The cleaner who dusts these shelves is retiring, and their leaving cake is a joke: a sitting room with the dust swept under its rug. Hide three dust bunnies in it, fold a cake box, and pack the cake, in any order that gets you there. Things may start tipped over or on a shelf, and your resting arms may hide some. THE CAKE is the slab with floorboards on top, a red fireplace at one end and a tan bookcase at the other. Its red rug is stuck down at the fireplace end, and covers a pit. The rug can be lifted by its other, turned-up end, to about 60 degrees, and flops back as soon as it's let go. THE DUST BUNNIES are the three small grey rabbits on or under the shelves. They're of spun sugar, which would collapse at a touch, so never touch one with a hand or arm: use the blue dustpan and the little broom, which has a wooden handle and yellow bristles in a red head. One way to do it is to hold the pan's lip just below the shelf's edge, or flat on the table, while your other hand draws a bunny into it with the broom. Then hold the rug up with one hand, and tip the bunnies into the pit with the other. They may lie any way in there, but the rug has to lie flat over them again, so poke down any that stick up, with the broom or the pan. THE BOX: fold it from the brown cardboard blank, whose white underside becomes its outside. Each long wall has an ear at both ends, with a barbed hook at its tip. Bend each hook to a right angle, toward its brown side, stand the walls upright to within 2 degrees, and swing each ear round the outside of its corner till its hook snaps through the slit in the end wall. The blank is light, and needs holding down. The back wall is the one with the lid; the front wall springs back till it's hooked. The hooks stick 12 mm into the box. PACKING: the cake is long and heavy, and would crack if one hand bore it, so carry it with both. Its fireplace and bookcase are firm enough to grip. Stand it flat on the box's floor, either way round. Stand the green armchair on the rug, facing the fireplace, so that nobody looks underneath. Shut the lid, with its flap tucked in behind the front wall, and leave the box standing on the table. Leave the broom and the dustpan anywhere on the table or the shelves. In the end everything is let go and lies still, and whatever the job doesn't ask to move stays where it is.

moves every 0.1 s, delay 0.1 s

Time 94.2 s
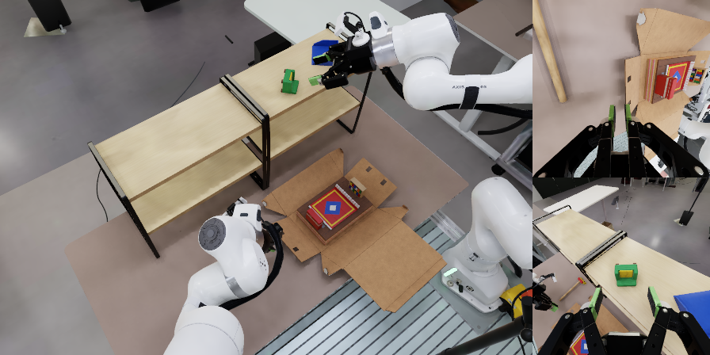C557 R530683453414548519521500598078e688660392 L508765364540587530567450554019e478657240

hold
hold
hold
hold
R493508502 L500500500500499501481
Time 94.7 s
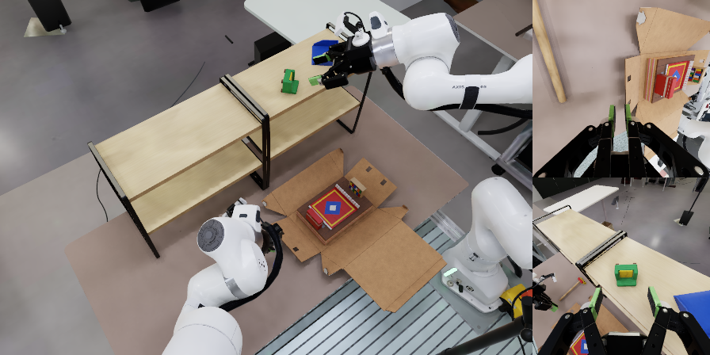C557 R530683453414548519521500598078e687660392 L508765365540586530567450554019e477657240

R487517504 L500500500500499501481
R481520506 L500500500500500500485
R481518505 L499501500500500500495
R483513505 L499500500
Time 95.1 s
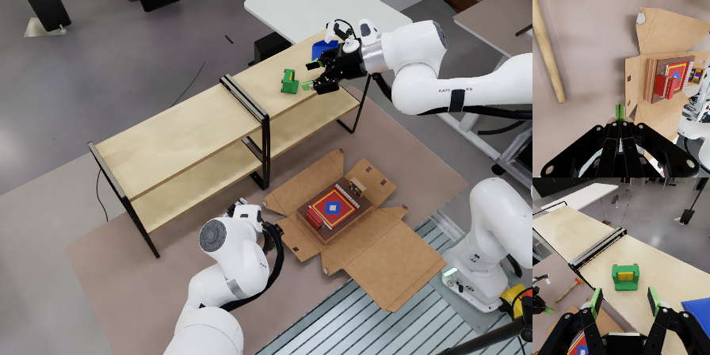C557 R524691455414548519521500598078e682659394 L508765365539587531567450555000e477657240

R484510505
R486507504
R488506503
R490505503
